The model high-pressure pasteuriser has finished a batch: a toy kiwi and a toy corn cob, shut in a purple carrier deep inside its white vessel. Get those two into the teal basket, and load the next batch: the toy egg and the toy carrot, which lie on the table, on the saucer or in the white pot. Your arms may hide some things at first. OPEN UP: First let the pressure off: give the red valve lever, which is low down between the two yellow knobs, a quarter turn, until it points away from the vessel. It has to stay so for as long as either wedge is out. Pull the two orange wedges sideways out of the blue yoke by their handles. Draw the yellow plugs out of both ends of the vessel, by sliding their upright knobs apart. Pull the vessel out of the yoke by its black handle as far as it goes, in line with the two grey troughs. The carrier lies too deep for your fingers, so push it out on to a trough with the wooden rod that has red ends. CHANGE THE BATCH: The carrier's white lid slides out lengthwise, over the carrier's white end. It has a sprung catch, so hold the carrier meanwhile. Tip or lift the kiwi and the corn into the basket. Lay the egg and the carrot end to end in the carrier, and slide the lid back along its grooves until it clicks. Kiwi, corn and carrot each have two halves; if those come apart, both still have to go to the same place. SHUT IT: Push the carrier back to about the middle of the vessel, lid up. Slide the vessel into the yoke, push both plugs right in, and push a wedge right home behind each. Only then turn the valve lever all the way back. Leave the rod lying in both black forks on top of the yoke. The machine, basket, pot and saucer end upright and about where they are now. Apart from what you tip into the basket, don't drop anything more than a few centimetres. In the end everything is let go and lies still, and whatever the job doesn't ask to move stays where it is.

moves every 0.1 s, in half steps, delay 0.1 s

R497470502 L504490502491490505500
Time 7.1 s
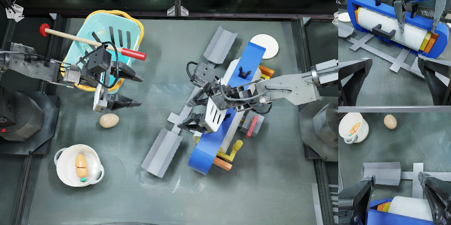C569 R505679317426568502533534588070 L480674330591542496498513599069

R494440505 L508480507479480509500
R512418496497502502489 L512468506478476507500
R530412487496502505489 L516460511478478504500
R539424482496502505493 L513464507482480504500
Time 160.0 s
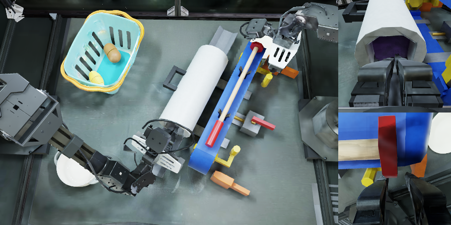C569 R575692361501600499547501588025 L503699312550540577416503553000

L491508502
L496508511
L499510518
L502510526
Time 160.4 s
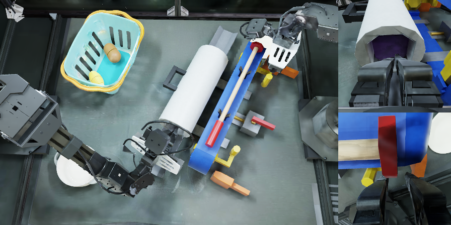C569 R575692361501600499547501588025 L503699312551539577416502554000

L506510531
L505510536
L504510535
L505508532
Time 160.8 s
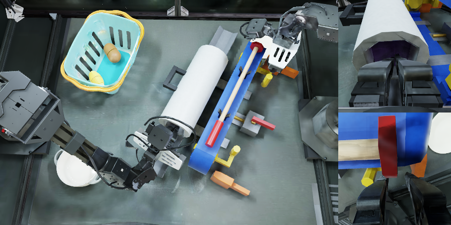C569 R575692361501600499547501588025 L504699315551539577416502555000

L502508529
L504506528
L502506526
L504506528
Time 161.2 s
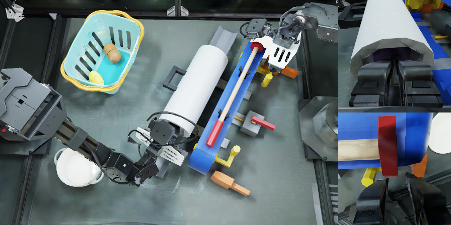C569 R575692361501600499547501588025 L506699318551539577416502555000

L502508529
L498508524
L498508517
L497506515
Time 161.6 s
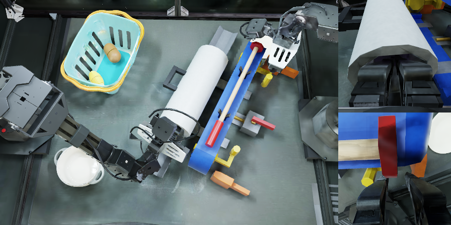C569 R575692361501600499547501588025 L507699320552539576417502555000

L495508516
L495506516
L495506516
L495506514
L495504514
L497504512
L495504514
L497502512
L485502484
L472498458
L467496445
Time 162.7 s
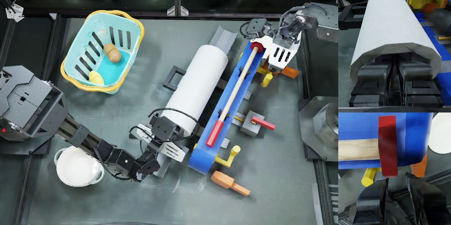C569 R575692361500600499547501588025 L505700320550539577416501554000

L465496419
L464494401497508500500
L469494398499510498500
L468468403493508501500
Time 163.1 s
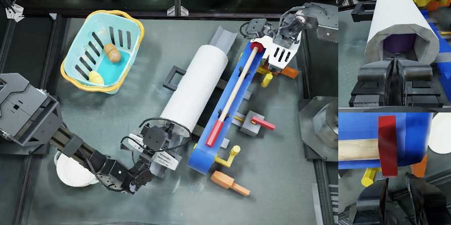C569 R575692361500600499547501588025 L499700313547539579414500551000

L466444410486506505500
L469404428479504509500
L473378442473504511500
L477380477463504511500
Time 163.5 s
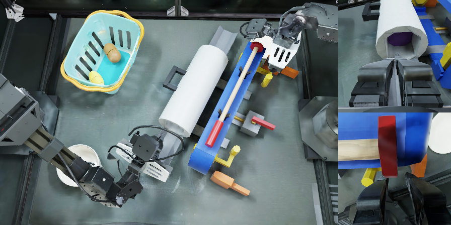C569 R575692361500600499547501588025 L493690305543547577413498550000

L480394503457504510500
L485434532458504508500
L488466550461504505500
L492488545470506503500
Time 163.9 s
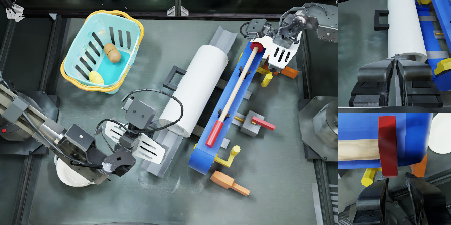C569 R575692361500600499547501588025 L489674313538568563412505548000

L493494543470508503500
L494496545470510503500
L496494544468510502500
L498494547468508502500
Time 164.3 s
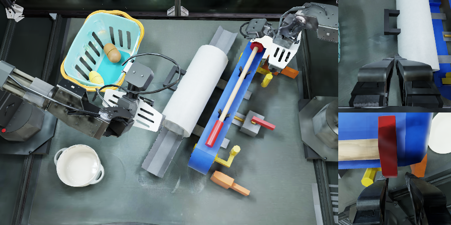C569 R575692361500600499547501588025 L487673324536578551412510546000

L500496548468508502500
L502496544471508502500
L504504548470508501500
L507508545470508501500
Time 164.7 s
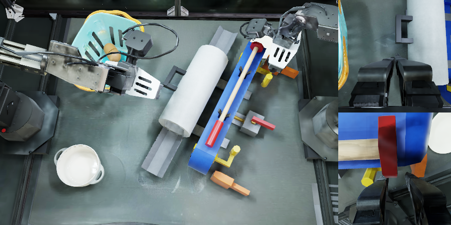C569 R575692361500600499547501588025 L484673337533587536412515544000

L511510550470506501500
L522526541476506498500
L536542533484506495500
L542558525486506495500
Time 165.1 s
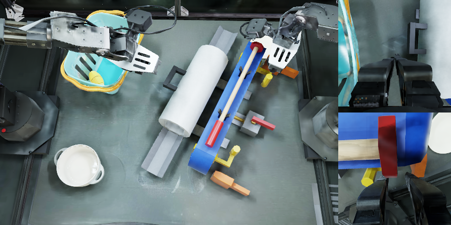C569 R575692361500600499547501588025 L483677349530593522411519541000

L538538506492508496500
L540546502498508497500
L546556497499510496500
L550570502501510494500
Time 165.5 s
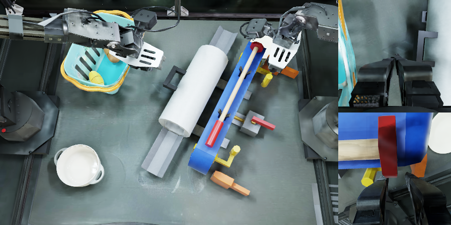C569 R575692361500600499547501588025 L485686354530594517411521540000

L539550498502508496500
L528526491500508497500
L522510480500508497500
L544504468500508497500
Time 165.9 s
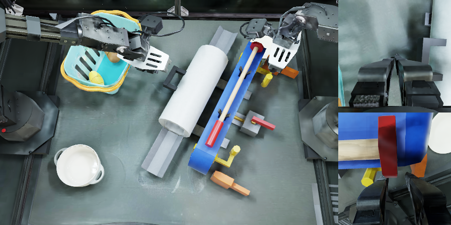C569 R575692361500600499547501588025 L488693357531594517411522540000

L564504455500508497500
L584498445502508496500
L591496437502512496500
L592494436502512496500
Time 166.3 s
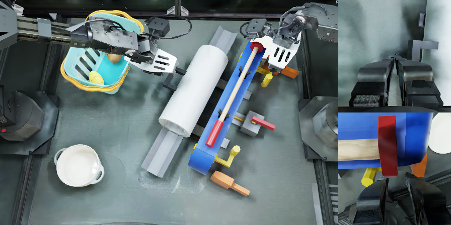C569 R575692361500600499547501588025 L494694355529594518410521539000

L592494436501510494500
L596494425499510493500
L600490420499512493500
L577490430499514493500
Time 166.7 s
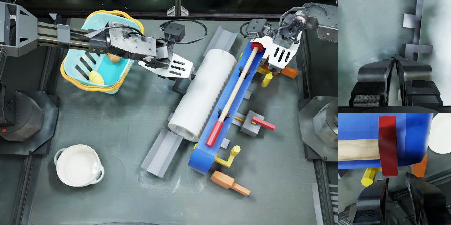C569 R575692361500600499547501588025 L504695352528594518410519538000

L572490434501514492500
L570492433499512493500
L572490429499512493500
L560490433499512493500
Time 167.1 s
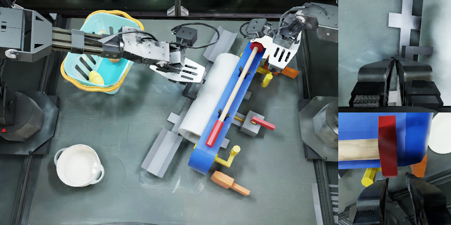C569 R575692361500600499547501588025 L511695349528594518410519539000

L555492434499512493500
L552490437499512493500
L551492435499512493500
L551490438501512492500
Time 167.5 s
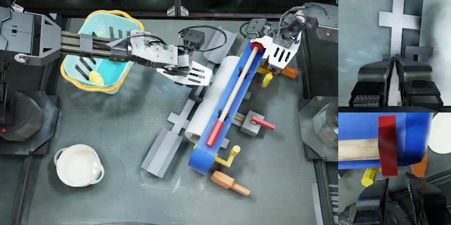C569 R575692361500600499547501588025 L516695347528594518410519539000

L549490439501512492500
L546490439499512493500
L546490439499512493500
L542490440498512491500
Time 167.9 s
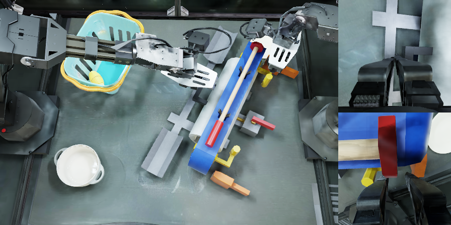C569 R575692361500600499547501588025 L518695345528594519410519539000

L537488443498510491500
L533490444499510493500
L533490444499512493500
L533488444500512490500
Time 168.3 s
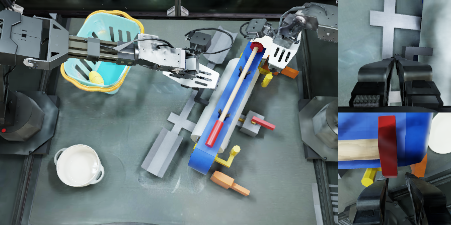C569 R575692361500600499547501588025 L519695345528594519410519538000

L534488446500512490500
L526492449499510493500
L524492453499510496500
L520492457499510496500
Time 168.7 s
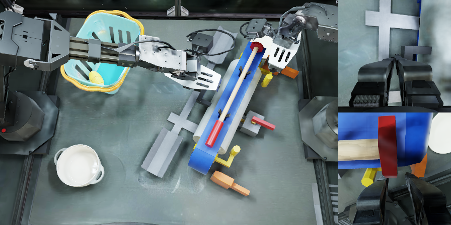C569 R575692361500600499547501588025 L521695344529594519410520540000

L520492457499508496500
L520492454498508494500
L520492457498510494500
L520492457498510494500
R495500491 L498486474498510494500
R492500483 L474482492498508494500
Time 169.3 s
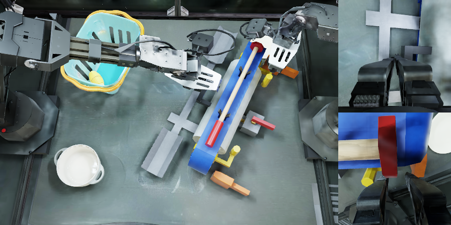C569 R575692361500600499547501588025 L521695344529594519410520540000

R487500477 L456476509498508494500
R488500471 L450452511
R488502471 L453430508
R488502471 L456416502
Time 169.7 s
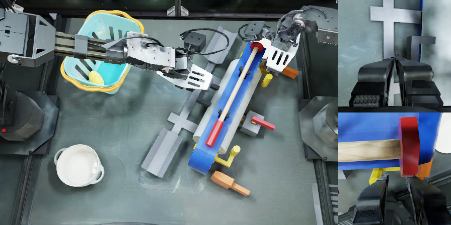C569 R573692358500600499548501588025 L515690342532593516413522543000

R490502475 L467438500
R487502470 L466448496503502500514
R485502464 L461452489501504502505
R487502470 L459444483
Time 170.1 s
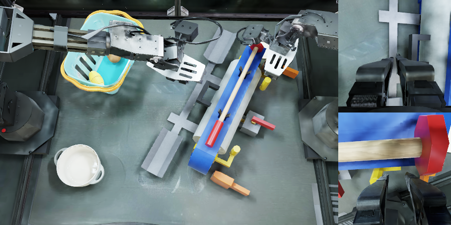C569 R571692355500600499549500587025 L510680342532593516412523542005

R491502479 L460440481
R491504479 L452454474503510500506
R492504481 L445466469504514502507
R492502481 L443474463504516502508
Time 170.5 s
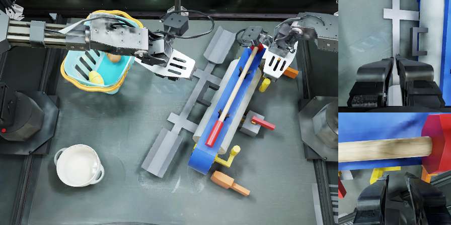C569 R571692354501600500549499587025 L503671339533593516413523545003

R492502481 L442476461504514502505
R506496498 L442484461504516502507
R517486515 L441490460504518502505
R516460505 L445494465505516504508
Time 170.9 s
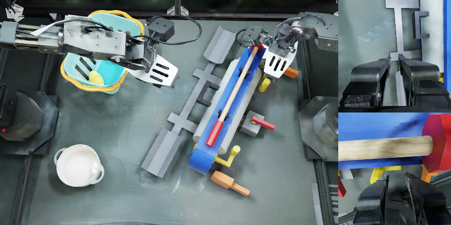C569 R572692354501600500547500588025 L494667333534593514417522552011

R512434496 L450496468505514504505
R501426484 L459500473504512502500
R482452461 L460500475504512502505
R468478439 L460500475504512502505
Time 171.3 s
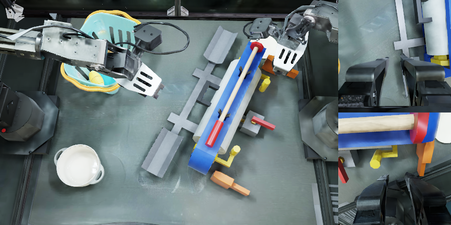C569 R574683353501600498549501587025 L486666327534593514421521558018

R456490428 L460500475504514502500
R457492425 L459502473505514504505
R458496424 L458504475505514504505
R457496425 L459504476505512504500
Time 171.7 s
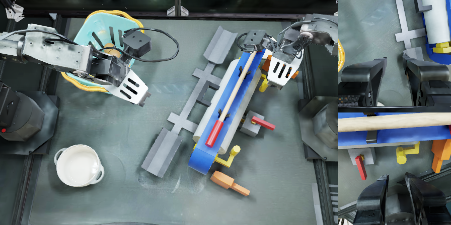C569 R567681339501600499549501587025 L479664322535593512425520564025

R457496425 L459504476505512504506
R455496426 L459506473504512505505
R455496426 L460504475504512505500
R454496424 L460506475504512505505
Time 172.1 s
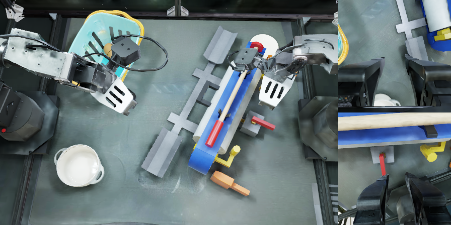C569 R562681328501600499549500587025 L473663318536593512429519568030

R455498423 L459506476505510504505
R455496423 L459506476505510504500
R455496423 L473506485502508503500
R453496423 L486510495502504503500
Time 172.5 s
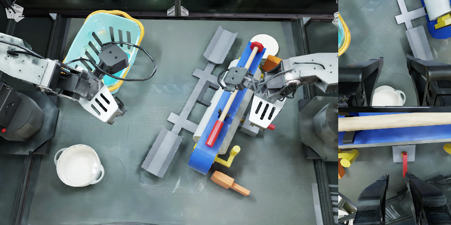C569 R554681314501600499548500587025 L467662313536593510434518573035

R455496423 L494512502
R456496420 L495512504
R455496419 L495512504
R456496420 L497512502
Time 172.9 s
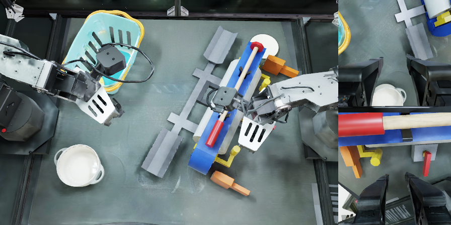C569 R548681302501600499548500588025 L466663313536593510434517573035

R456500420 L497510502
R456504420 L498506501
R458508424 L500506500
R464532447 L500504500
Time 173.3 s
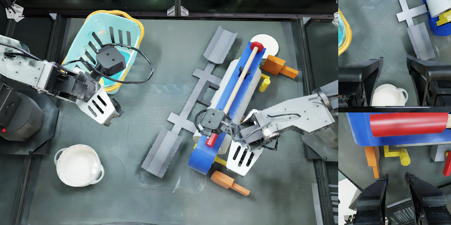C569 R541682290502600500548500588025 L466663313535593511434516573035

R469556471 L500504500
R475568487
R488548494
R496524498
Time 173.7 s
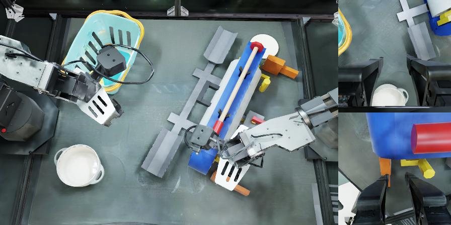C569 R536691284501600499547501588025 L466664313535593511434516573035

R498506501
R511504517
R516502533
R512498529
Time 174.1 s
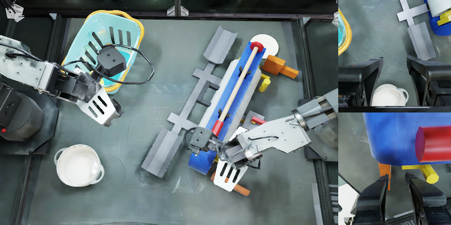C569 R536693285501600499547500588025 L466664313535593511434516573035

R509494528
R514494527
R512494529
R508496524
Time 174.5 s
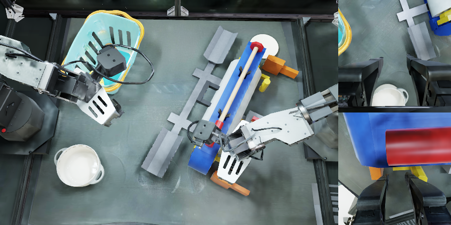C569 R538693289501600499547501588025 L466664313535593511434516573035

R507496522
R507498522
R508496524
R508498527
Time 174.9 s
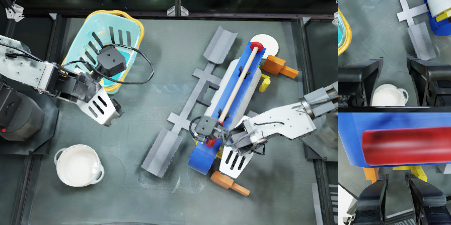C569 R540693292501600499547501588025 L466664313535593511434516573035

R507498525
R507498525
R508498524
R506500524
